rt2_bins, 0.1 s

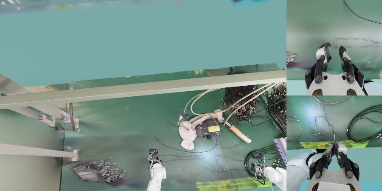R 252 -408 240, 22 2 -97, -15 -99 -5, 2. L 436 321 129, 42 -4 -90, -8 -100 0, 26. Camera 427 423 1628, 37 -6 -93, -17 -99 0

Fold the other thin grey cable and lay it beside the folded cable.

0 128 125 146 129 129 129 255 128 128 128 128 128 128 200
